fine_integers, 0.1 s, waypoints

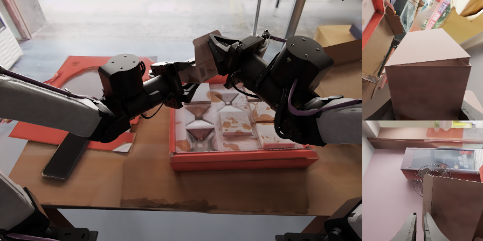R 315 -60 325, 74 65 19, 14 12 -98, 7. L 322 -20 242, 65 -76 -1, 35 29 89, 43. Camera -152 -14 579, 69 4 -73, 3 -100 -3
31495,-5993,32526,-12909,5835,-7087,678,32195,-1997,24247,13162,8803,1843,4264

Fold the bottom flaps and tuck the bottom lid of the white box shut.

31852,-6018,31221,-13124,5983,-7093,564,32245,-2028,24331,13127,8879,1738,3726
